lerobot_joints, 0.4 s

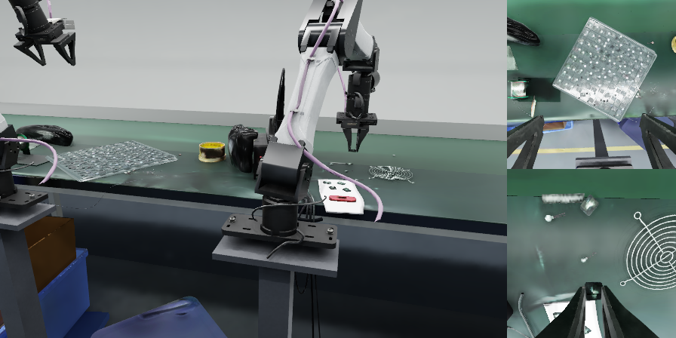R joints -17 126 105 -64 -1 -19, 430 -434 76, 9 0 -100, 3 -100 0, 14. L joints 12 75 91 -80 7 11, 275 349 300, 46 -2 -89, -1 -100 2, 90. Camera -577 -409 337, 92 23 -32, 25 -97 0
{"right_j1.pos": -16.7, "right_j2.pos": 126.1, "right_j3.pos": 105.4, "right_j4.pos": -64.2, "right_j5.pos": -1.3, "right_j6.pos": -18.6, "right_grip.pos": 16, "left_j1.pos": 12.4, "left_j2.pos": 74.6, "left_j3.pos": 91.0, "left_j4.pos": -79.8, "left_j5.pos": 6.9, "left_j6.pos": 11.2, "left_grip.pos": 100}

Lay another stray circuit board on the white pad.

{"right_j1.pos": -19.0, "right_j2.pos": 112.0, "right_j3.pos": 85.9, "right_j4.pos": -57.1, "right_j5.pos": -1.6, "right_j6.pos": -21.2, "right_grip.pos": 0, "left_j1.pos": 12.4, "left_j2.pos": 74.6, "left_j3.pos": 91.0, "left_j4.pos": -79.8, "left_j5.pos": 6.9, "left_j6.pos": 11.2, "left_grip.pos": 100}
